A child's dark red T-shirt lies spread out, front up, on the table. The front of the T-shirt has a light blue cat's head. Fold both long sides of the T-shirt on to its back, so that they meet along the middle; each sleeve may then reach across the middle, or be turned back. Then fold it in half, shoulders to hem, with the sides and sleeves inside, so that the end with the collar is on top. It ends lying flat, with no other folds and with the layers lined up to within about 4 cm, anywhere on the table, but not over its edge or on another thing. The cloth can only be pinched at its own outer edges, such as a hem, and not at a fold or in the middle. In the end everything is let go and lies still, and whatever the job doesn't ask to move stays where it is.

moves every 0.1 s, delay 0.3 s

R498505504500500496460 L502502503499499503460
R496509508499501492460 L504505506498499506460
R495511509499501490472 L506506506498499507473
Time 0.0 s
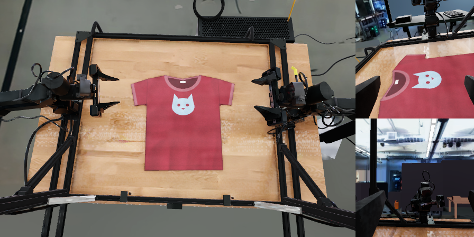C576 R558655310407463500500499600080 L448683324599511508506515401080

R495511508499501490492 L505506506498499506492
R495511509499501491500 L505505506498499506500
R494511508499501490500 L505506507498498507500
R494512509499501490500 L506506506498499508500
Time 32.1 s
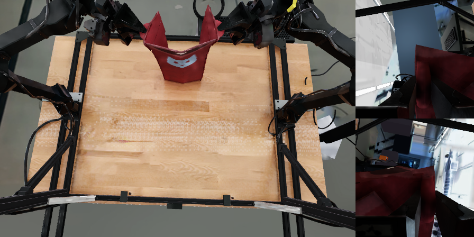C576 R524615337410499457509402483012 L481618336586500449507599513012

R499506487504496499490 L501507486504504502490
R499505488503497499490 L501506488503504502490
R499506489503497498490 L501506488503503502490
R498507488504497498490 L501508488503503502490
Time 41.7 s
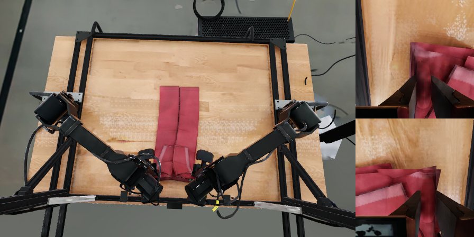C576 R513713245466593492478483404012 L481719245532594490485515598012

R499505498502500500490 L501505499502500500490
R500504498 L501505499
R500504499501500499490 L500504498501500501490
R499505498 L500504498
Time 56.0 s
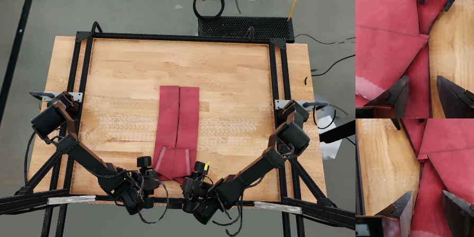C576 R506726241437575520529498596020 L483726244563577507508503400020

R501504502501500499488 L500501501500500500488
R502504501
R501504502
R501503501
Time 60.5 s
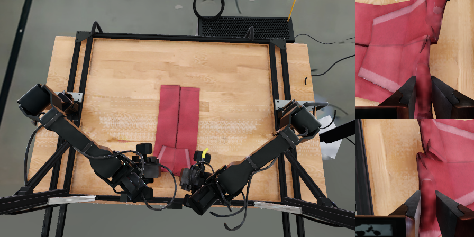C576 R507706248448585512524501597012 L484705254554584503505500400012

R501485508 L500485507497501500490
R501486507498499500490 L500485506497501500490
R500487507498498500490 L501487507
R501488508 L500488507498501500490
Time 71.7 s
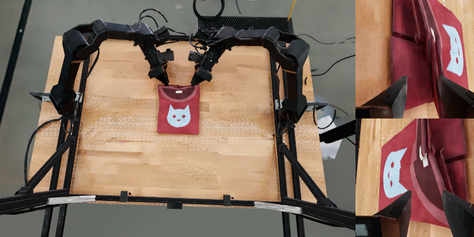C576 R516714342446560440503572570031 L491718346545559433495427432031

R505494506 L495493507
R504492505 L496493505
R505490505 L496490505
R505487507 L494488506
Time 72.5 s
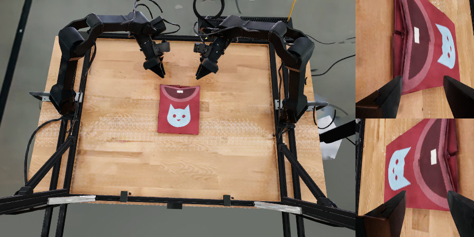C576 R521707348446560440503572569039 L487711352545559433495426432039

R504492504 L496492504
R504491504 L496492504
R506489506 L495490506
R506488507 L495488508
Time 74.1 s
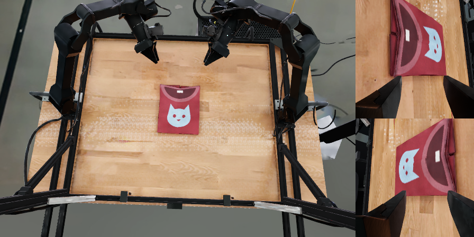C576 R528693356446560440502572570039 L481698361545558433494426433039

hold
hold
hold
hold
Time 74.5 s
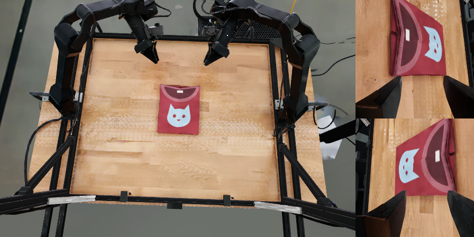C576 R528693356446560440503572570039 L481698361545558433494426433039

hold
hold
hold
hold
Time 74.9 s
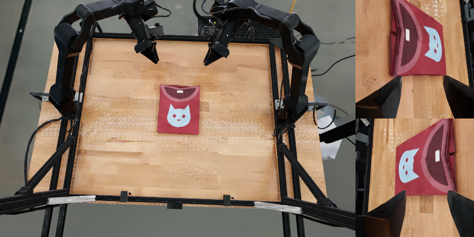C576 R528693356446560440503572570039 L481698361545558433494426433039

done
